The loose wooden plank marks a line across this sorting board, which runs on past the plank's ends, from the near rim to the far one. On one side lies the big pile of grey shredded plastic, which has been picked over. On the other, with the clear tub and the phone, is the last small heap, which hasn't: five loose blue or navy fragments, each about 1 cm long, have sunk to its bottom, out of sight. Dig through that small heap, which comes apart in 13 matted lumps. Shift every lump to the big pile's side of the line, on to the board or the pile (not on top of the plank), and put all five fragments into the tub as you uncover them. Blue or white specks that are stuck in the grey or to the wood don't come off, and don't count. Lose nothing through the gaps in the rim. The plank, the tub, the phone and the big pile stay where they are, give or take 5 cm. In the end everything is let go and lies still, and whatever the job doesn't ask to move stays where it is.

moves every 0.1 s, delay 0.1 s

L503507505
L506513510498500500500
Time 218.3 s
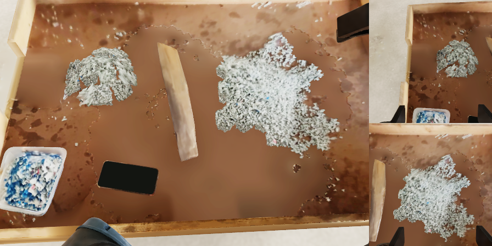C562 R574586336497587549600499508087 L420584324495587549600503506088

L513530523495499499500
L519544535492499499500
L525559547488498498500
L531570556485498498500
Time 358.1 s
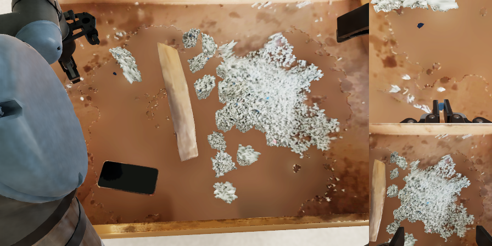C562 R574586336497587549600499508087 L431672369500600499550499413010

L469496393
L469497393
L470497393
L470498393
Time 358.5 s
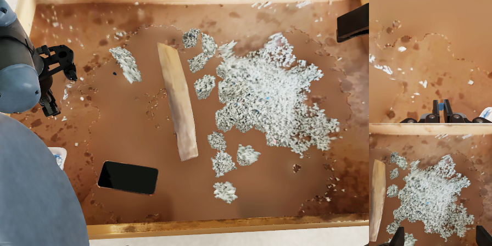C562 R574586336497587549600499508087 L423671343501600499550499413010

L470499394
L470501393
L475517409
L480533425
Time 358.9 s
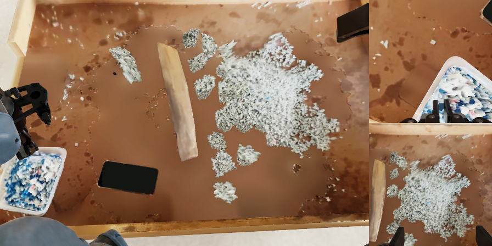C562 R574586336497587549600499508087 L416671317501600500550499413010

L487540450500501501491
L492541470
L496530484
L498519492
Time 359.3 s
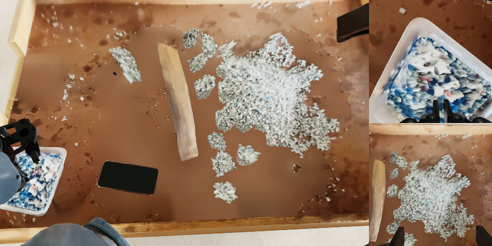C562 R574586336497587549600499508087 L412679303500600500550499413010

L499510497
L499504499
hold
hold
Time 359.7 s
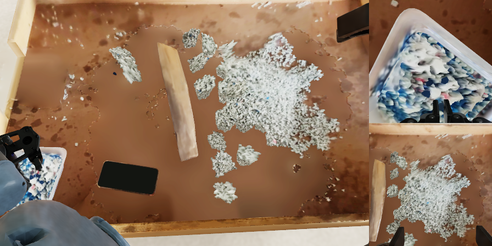C562 R574586336497587549600499509087 L412683301500600500549500413010

hold
hold
L500499500500500500536
L500498500500500500536
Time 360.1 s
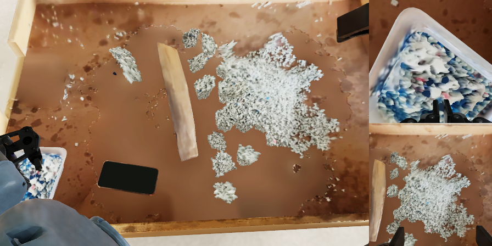C562 R574586336497587549600499509087 L412683301500600500549500413010

L500490500500500500536
L500483501500500500536
L507470515500500500532
L513460528500501500516
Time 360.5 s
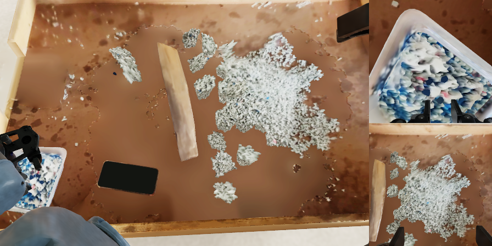C562 R574586336497587549600499509087 L412681301500600499549500413036

L525465552
L535473571500503500500
L542484585500504500500
L547491594500504500500
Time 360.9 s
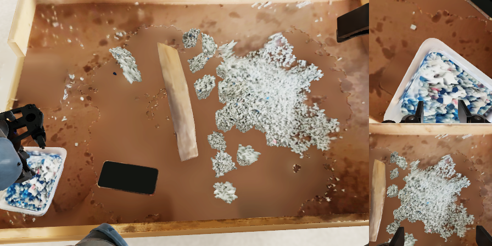C562 R574586336497587549600499509087 L416673312500600500548500412045

L550496598500505500500
L551498601501505500500
L552500602501505500500
L553501602500506500500
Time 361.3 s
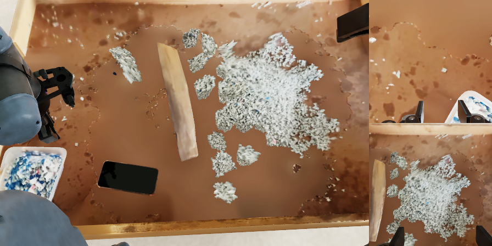C562 R574586336497587549600499509087 L427671335500600500545500411045

L553501603500505499500
L553501602500505499500
L551501597500505499500
L548501592500504500500
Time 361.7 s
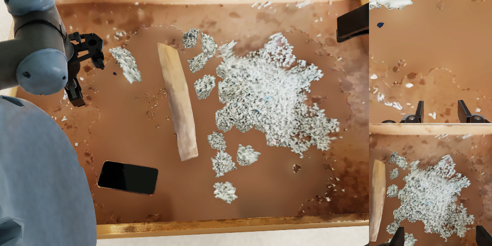C562 R574586336497587549600499509087 L439671360500600500541500409045

L540501576500503500500
L533501561
L522502540
L514502524
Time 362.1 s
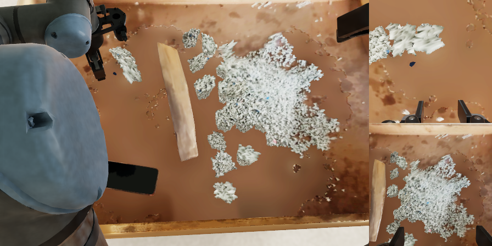C562 R574586336497587549600499509087 L449671379500600500538500407045

L508501513
L504501506
L502501503
hold
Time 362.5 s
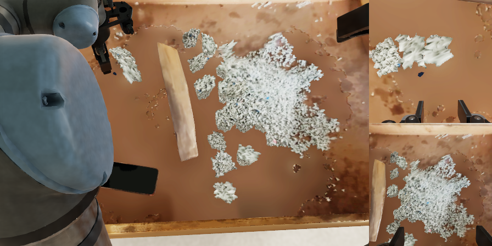C562 R574586336497587549600499509087 L451671383500600500538500407045

hold
hold
hold
hold
L504504500500500500523
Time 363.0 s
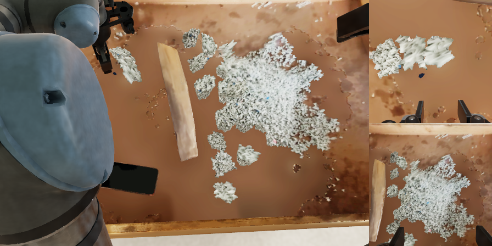C562 R574586336497587549600499509087 L452671384500600500538500407045

L508509502500500500523
L513522503500500500523
L516534505500500500523
L513543504500500500516
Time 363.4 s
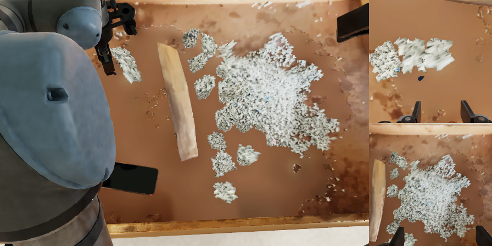C562 R574586336497587549600499509087 L453673384500600500538500407059

L509550503
L505547501
L503542500
L506534502
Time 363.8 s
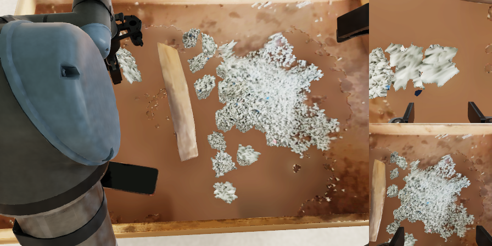C562 R574586336497587549600499509087 L456684385500600500538500407068

L510526503
L516518506
L520511508
L523506510
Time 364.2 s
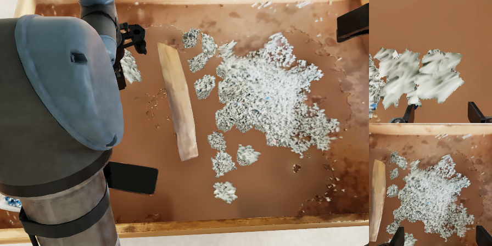C562 R574586336497587549600499509087 L458691385500600500538500407068

L525502511
L525501510
L524500510
L518500507
